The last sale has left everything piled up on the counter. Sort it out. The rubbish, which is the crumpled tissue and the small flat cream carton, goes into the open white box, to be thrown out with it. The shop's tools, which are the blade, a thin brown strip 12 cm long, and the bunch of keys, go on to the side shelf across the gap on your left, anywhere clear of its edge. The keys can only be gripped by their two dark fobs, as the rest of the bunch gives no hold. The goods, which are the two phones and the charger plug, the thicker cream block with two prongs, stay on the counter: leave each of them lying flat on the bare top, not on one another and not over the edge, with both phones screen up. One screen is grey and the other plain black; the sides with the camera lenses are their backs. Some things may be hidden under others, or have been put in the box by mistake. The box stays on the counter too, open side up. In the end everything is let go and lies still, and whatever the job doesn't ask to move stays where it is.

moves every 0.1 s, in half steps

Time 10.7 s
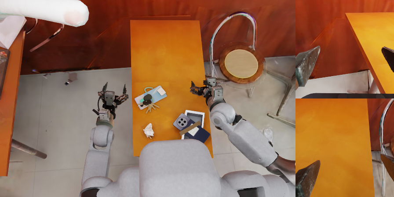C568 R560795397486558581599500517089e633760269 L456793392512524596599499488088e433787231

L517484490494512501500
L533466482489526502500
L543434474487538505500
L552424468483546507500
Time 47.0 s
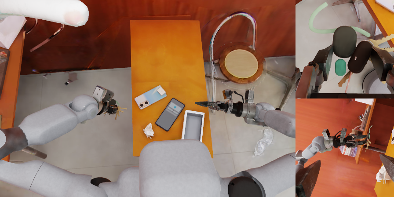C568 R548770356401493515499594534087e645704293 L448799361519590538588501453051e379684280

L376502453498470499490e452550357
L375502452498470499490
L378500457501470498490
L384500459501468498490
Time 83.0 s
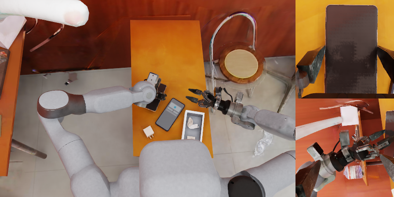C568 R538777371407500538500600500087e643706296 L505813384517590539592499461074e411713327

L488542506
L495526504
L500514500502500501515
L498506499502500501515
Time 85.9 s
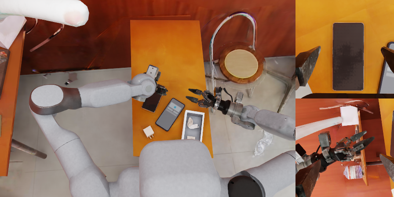C568 R538777371407500538500600500087e643706296 L504796385517590540592500461087e411698327

hold
hold
hold
hold
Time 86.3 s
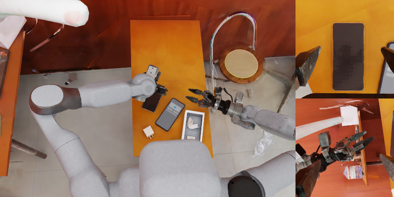C568 R538777371407500538500600500087e643706296 L504796385517590540592500461087e411698327

hold
hold
hold
hold
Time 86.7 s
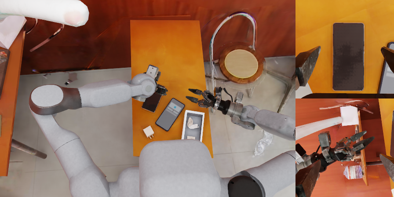C568 R538777371407500538500600500087e643706296 L504796385517590540592500461087e411698327

hold
hold
hold
hold
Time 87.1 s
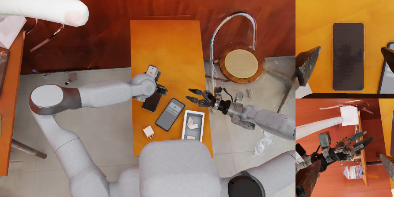C568 R538777371407500538500600500087e643706296 L504796385517590540592500461087e411698327

done
